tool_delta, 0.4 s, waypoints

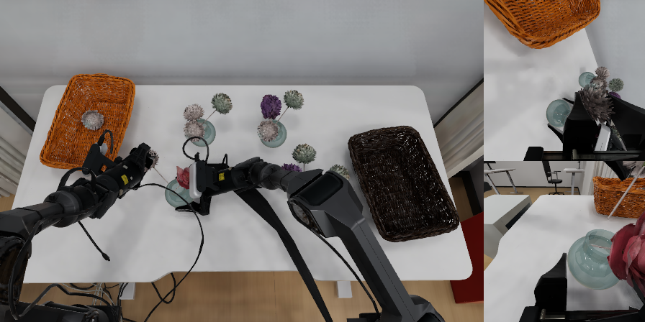R -152 877 320, -88 47 -7, -8 0 100, 80. L -222 762 359, 21 70 68, 52 -67 53, 42. Camera 907, 1 90 43, 100 -1 0

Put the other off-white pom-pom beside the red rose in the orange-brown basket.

R500500500500500500492 L501501499500500500486
